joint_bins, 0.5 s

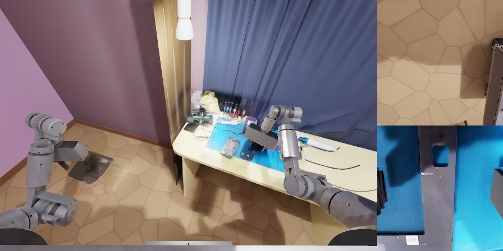R joints 138 -80 -70 -62 -16 108 29, 639 -392 22, 0 0 -100, -60 -80 0, 60. L joints 56 73 -87 -105 -15 142 -21, 471 532 112, -3 -1 -100, -1 -100 1, 96. Torso joints 68. Base. Camera 61 -2 803, 71 0 -71, 0 -100 0

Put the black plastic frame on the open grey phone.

129 128 128 132 128 126 128 96 128 128 128 128 128 128 128 255 128 128 128 128
